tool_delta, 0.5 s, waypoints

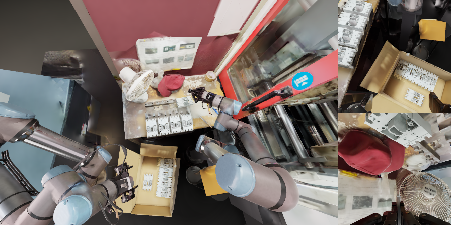R 206 719 410, -78 34 52, -55 0 -83, 6. L -118 682 -106, 34 93 13, 35 0 -94, 88. Camera 974, 8 94 33, 100 -8 0

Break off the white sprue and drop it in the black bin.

R631421428534544526495 L500500500
